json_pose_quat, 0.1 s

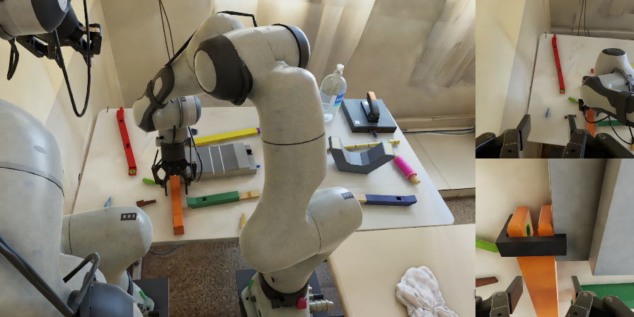R 351 55 21, -52 -2 -86, 4 -100 0, 60. L 312 223 530, 42 4 -90, 9 -100 0, 48. Camera -317 -1 922, 66 -13 -74, -12 -99 7
{"right": {"position": [0.351, 0.055, 0.021], "rotation": [0.005, 0.963, 0.022, -0.269], "gripper": 0.060}, "left": {"position": [0.312, 0.223, 0.530], "rotation": [0.010, -0.975, -0.044, -0.218], "gripper": 0.048}}

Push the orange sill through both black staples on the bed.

{"right": {"position": [0.348, 0.058, 0.021], "rotation": [0.004, 0.963, 0.022, -0.269]}, "left": {"position": [0.312, 0.223, 0.531]}}
